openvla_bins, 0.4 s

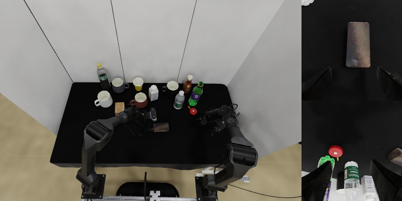R 314 107 1031, -28 21 94, -79 50 -35, 64. L 4 153 1084, 49 40 77, 14 84 -53, 78. Camera 1064, 2 -52 -85

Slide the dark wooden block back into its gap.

128 128 128 128 128 128 163 133 130 128 128 132 133 196
